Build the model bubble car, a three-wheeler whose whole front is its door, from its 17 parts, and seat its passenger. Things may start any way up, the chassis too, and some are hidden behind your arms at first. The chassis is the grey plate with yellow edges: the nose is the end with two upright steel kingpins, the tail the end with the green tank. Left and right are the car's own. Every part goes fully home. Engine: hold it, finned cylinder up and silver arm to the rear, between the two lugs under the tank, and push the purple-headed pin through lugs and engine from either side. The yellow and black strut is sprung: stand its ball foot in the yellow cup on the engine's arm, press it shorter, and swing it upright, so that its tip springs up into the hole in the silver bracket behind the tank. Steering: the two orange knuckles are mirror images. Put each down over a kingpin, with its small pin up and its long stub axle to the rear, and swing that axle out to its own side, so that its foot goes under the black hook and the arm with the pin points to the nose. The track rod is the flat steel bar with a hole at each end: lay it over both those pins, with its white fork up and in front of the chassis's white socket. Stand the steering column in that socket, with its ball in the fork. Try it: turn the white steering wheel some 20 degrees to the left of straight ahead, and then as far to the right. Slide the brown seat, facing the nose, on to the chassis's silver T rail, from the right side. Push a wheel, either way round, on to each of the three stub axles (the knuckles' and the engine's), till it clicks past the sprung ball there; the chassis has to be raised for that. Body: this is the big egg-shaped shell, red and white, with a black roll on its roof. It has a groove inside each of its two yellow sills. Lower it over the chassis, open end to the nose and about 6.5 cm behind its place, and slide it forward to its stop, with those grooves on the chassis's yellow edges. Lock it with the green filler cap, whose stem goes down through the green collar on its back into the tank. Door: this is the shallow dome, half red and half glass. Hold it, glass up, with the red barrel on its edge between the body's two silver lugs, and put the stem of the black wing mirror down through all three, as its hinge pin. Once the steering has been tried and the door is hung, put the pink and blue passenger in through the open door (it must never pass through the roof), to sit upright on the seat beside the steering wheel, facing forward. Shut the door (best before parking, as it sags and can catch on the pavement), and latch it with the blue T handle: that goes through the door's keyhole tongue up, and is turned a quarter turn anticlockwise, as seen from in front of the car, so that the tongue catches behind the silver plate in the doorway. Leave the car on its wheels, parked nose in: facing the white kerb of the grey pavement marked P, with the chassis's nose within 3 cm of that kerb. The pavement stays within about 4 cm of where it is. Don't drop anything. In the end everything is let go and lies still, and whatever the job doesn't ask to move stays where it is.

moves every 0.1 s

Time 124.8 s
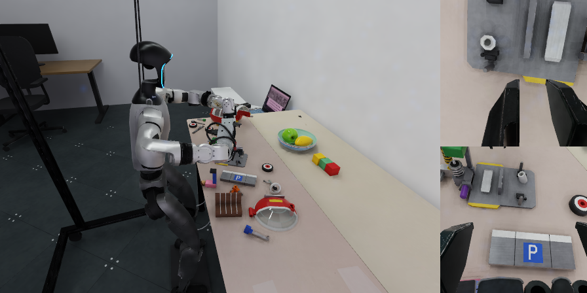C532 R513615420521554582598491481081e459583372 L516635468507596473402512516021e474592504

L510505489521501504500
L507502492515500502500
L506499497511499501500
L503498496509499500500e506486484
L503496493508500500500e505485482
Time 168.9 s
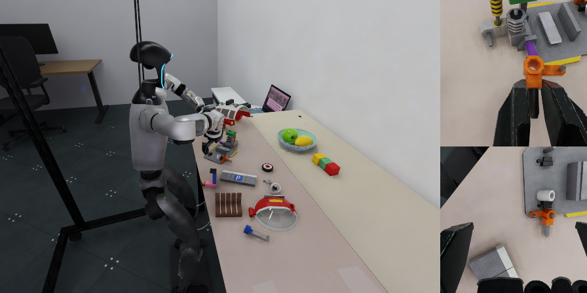C532 R494623440491592537558474577081e478571383 L496632499552560440426497433011e436579528

R468483490505495498500 L491493484502515500490
R478492496503495500500 L490493483502517500490
R487499500501496502500 L489493481503520500490
R493502501500497503500 L489492479504522499490
R495502500 L488493479505523499490
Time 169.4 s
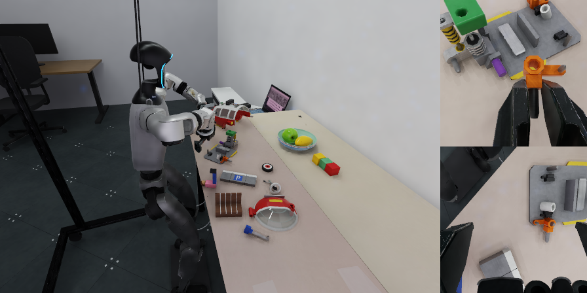C532 R488619438491591540554470579081e471570379 L492629491535562430410500456011e438578528

R496502500 L489494480505523499490
R496501500 L491496480505523499490
R497502500 L494498480505522498490
R498501500 L496500479505522498490
L500504477505522498490
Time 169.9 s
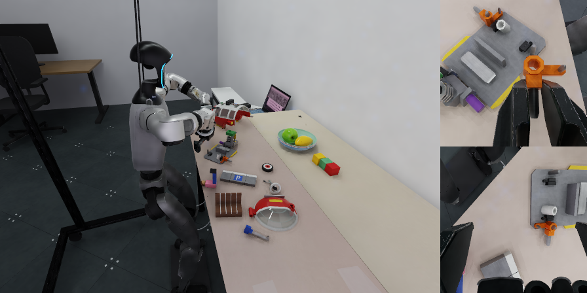C532 R487619438489591540553471579081e471570379 L489628481510566426401503489011e445579527

L502507476505520498490
L503506484504513498490e518511495
L503507488503509499490e513511495
L504508489503507500490
L504507489502507499490
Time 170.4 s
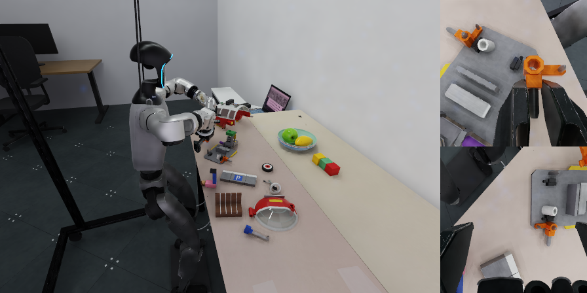C532 R487619438489591540553471579081e471570379 L489632473495569428400503509011e454584524

L503507492502505500490
L502505493502504500490
L501505493502504500490
L501505494502504500490
L502505495501504500490
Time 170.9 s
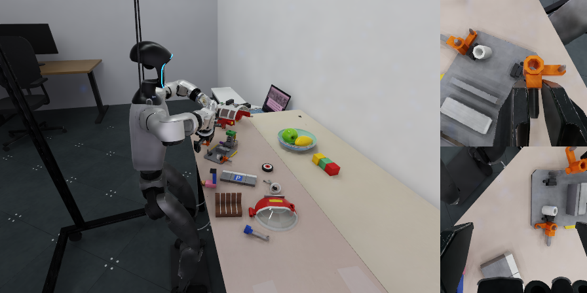C532 R487619438489591540553471579081e471570379 L490635470491570429401502515011e457586523

L502504495501504500490
L501502497
L500501498
hold
hold
L500502499
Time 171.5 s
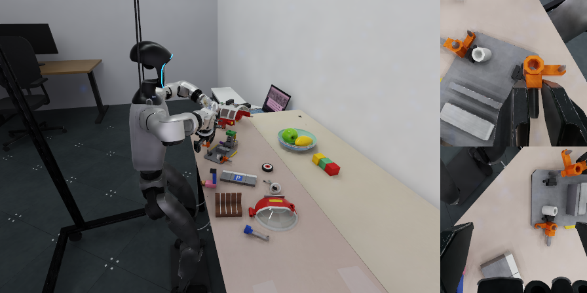C532 R487619438489591540553471579081e471570379 L490636469489571430402502518011e459586522

L500505499
L500505499
L500506499500501500490
L500507499
L500506499
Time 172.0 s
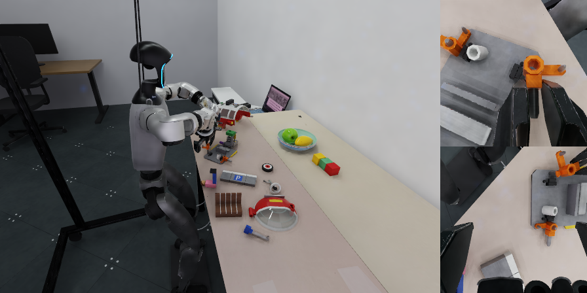C532 R487619438489591540554471579081e471570379 L490639469488570430402502519011e460588521

L500503499
hold
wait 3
L499500498
hold
hold
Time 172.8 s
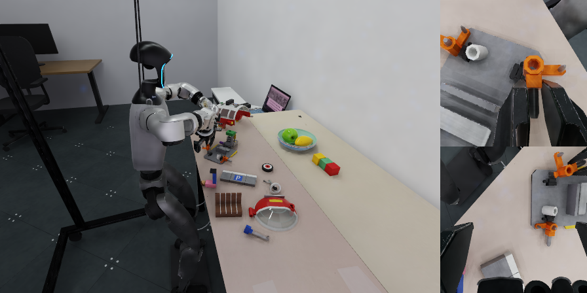C532 R487619438489591540554471579081e471570379 L490639469488570430402502519011e460588521

hold
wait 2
L501500500501500500490
L501502500
L500503501
L501504501
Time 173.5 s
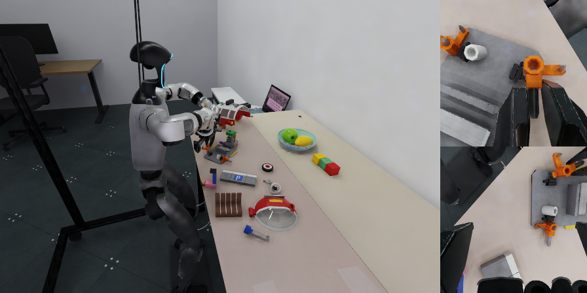C532 R487619438489591540554471579081e471570379 L490640468488571431402502519011e460589521

L501505501
L501505501
L500505501
L500506500
L501507500
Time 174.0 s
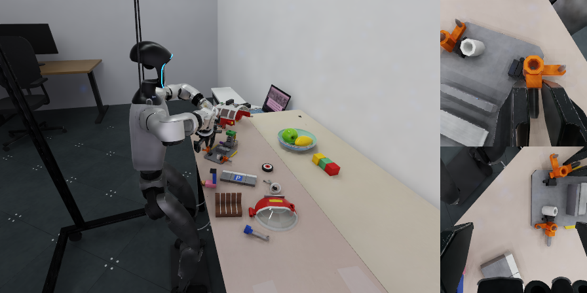C532 R487619438489591540554471579081e471570379 L490642469488571431402502519011e460590520

L501508500
L501509501
L500509501
L500508501
L500505501
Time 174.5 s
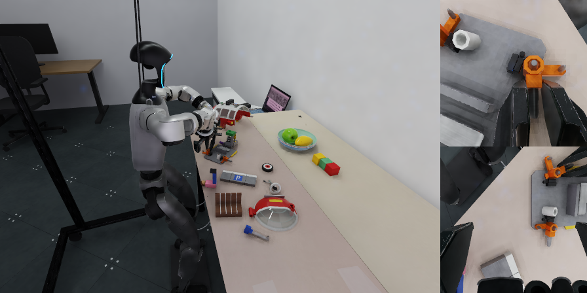C532 R487619438489591540554471579081e471570379 L490646468488571431402502519011e461592520

L500503501
hold
hold
hold
L500500500500492501490
L499500500501485501490
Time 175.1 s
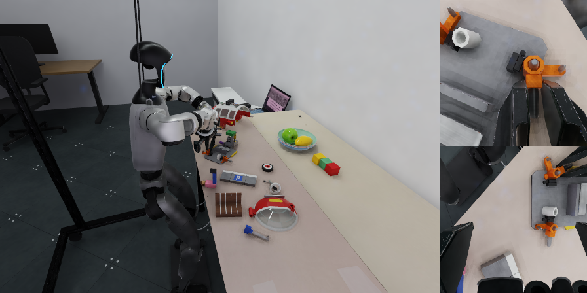C532 R487619438489591540554471579081e471570379 L490646469491571431401502515011e460592520

L498500499501479501490
L497500498500479501490
L497500498500478501490
L497500499500478501490
L497501499500478501490
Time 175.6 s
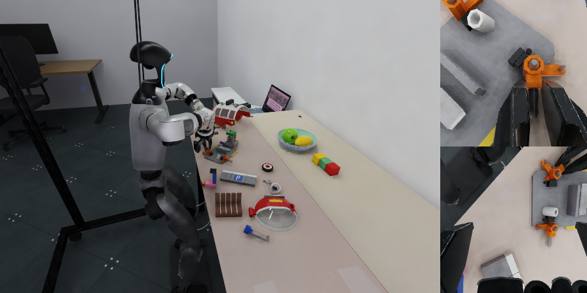C532 R487619438489591540554471579081e471570379 L489646468514572432402502482011e454589524

L497501498499479501490
L497501499499479501490
L496501499500478501490
L496501499500478501490
L496501499500478501490
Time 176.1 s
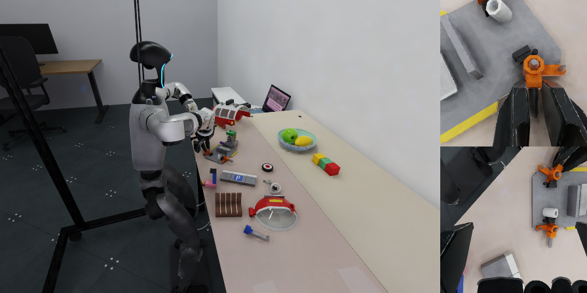C532 R487619438489591540554471579081e471570379 L489646468536571440413503451011e450590526

L496501500500478501490
L496501500500479501490
L496501500500479500490
L496501499500479501490
L496500499500478501490
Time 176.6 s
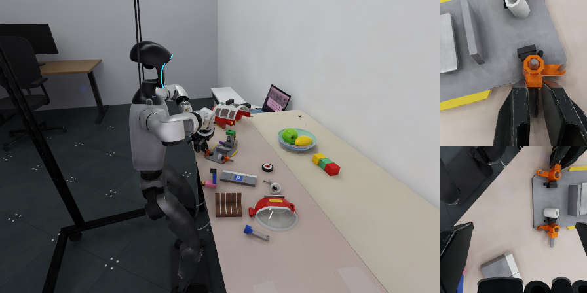C532 R487619438489591540554471579081e471570379 L488646467554571454433503426011e449593525

L497501499500478501490e500521495
L497501500500486501490e498516497
L498500500500494500490
L497500501
L498500500
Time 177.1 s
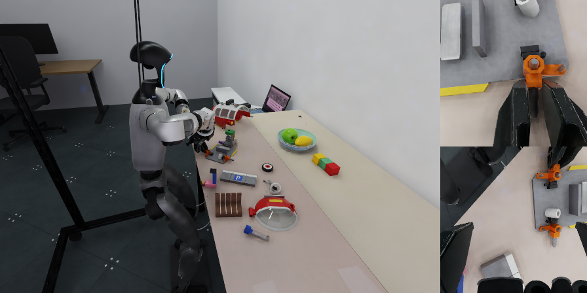C532 R487619438489591540554471579081e471570379 L488646466560571463445502416011e449598524

L497501500
L497501500
L497501500
L498501500
hold
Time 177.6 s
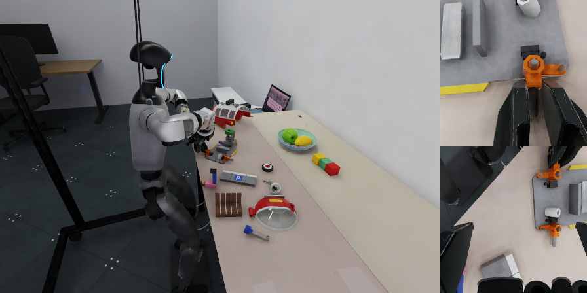C532 R487619438489591540554471579081e471570379 L488646467560571463446503416011e449598524

hold
hold
L499500500500500501514
L499500500500500501508
L499500499500500500505
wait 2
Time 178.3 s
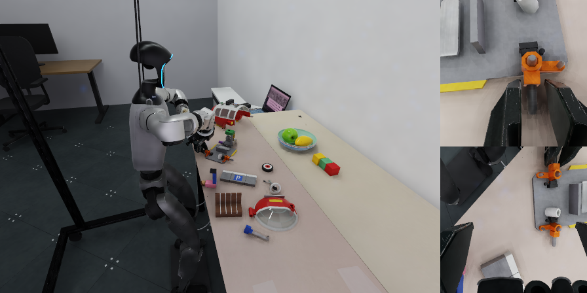C532 R487619438489591540554471579081e471570379 L487646467560571463445503416019e449598524

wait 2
L497494502
L492490505
L489486507
L489485505
L493489502
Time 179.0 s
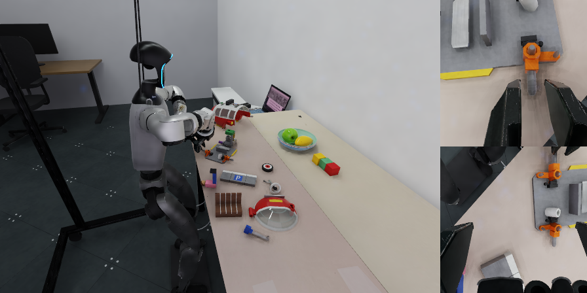C532 R487619438489591540554471579081e471570379 L483642469560571464445503416019e446594526

L496495500
L499498500
hold
hold
hold
L504494502497502500509
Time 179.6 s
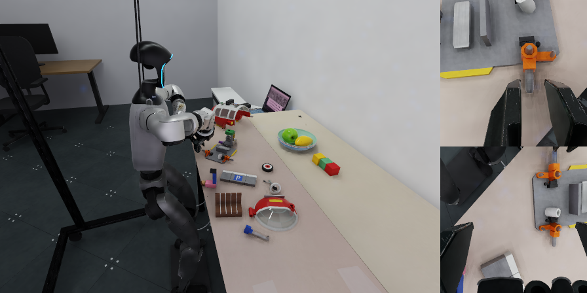C532 R487619438489591540554471579081e471570379 L483641469560571462445502417021e444592527

L508488504494505500509
L511480509492510499506
L511476510491515498500
L509476520494518499500
L508476525496520499500
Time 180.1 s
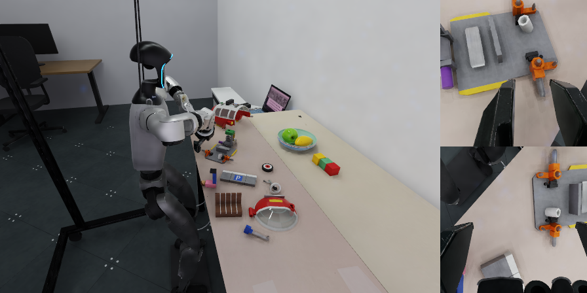C532 R487619438489591540554471579081e471570379 L486632475551566445431494428028e437581529

L507480534500516498500
L506483537502511497500
L507486537504508497500
L505491539505504497500
L504495543507500498500
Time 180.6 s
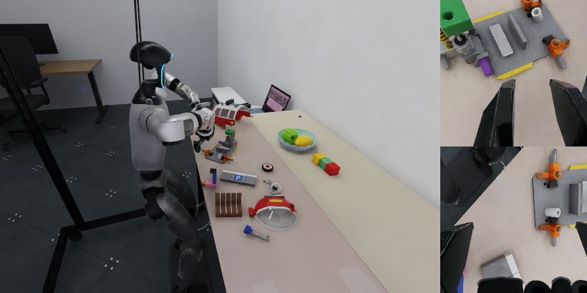C532 R487619438489591540554471579081e471570379 L488626490544566440421497439028e430575528

L502498543508497498500
L499502543508494501500
L496505544507492502500
L495507543507491503500
L492509542507490504500
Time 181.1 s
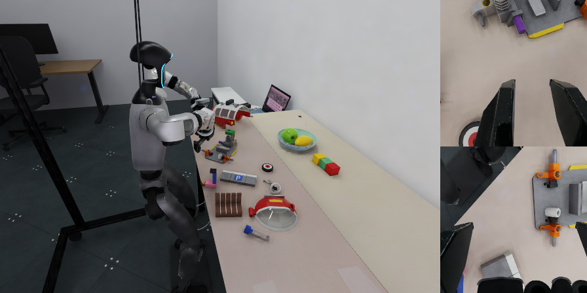C532 R487619438489591540554471579081e471570379 L486628507546573450426502433028e426572526

L489510543507489505500
L487510541506489505500
L485510540505488506500
L484510538505488506500
L484510535505488506500
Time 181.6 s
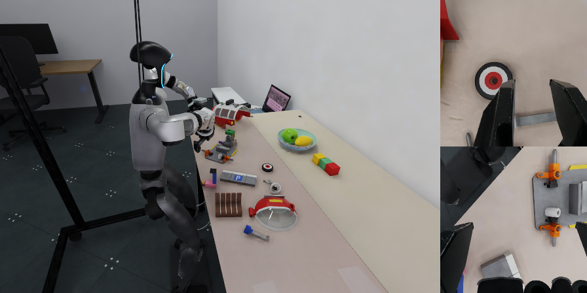C532 R487619438489591540554471579081e471570379 L480632521546581463436501423028e424571525

L489506526504492504500
L490505522503492503500
L490504521503493503500
L489505520503493503500
L491503518502493503500
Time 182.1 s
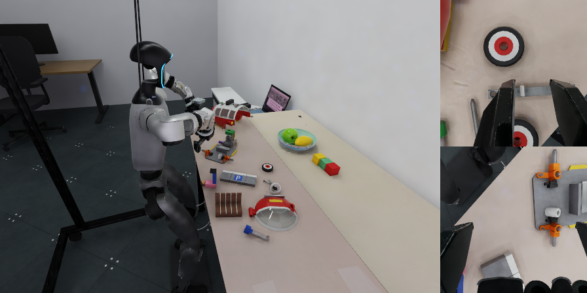C532 R487619438489591540554471579081e471570379 L475635528544584469442500418028e423570525

L492502516502494502500
L494502515502494502500
L493502514502494502500
L494502514502494502500
L493502514502494502500
